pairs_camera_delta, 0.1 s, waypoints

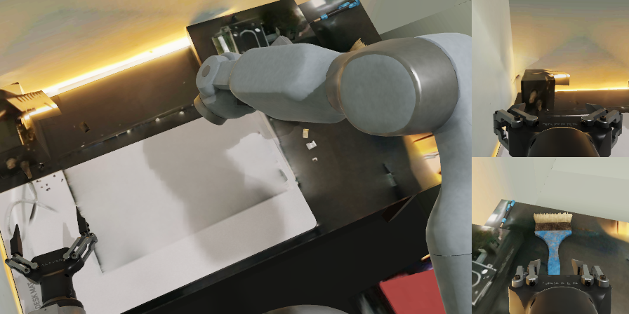R 146 -130 1119, 51 -8 85, 60 75 -29, 55. L -324 100 1007, -30 -77 57, 95 -29 11, 102. Camera 1090, 0 -36 -93

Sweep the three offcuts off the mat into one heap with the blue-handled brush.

R: position x=-3 y=-1 z=-6 rotation rx=+0.0 ry=-0.1 rz=-0.4 grip=+1
